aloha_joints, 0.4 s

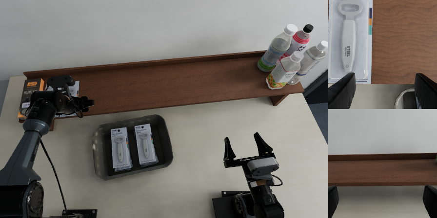R joints 4 2 0 2 4 0, 190 -290 242, 100 6 1, 6 -100 -3, 100. L joints 2 94 -75 1 52 -6, 397 278 197, 41 -2 -91, 2 -100 3, 66. Camera -3 9 902, 45 -7 -89, -11 -99 2
[0.035, 1.642, -1.304, 0.020, 0.907, -0.106, 0.66, 0.068, 0.028, 0.002, 0.028, 0.063, -0.002, 1.00]

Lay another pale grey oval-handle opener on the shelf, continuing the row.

[-0.102, 1.502, -1.129, 0.087, 0.857, -0.292, 0.67, 0.068, 0.028, 0.002, 0.028, 0.063, -0.002, 1.00]
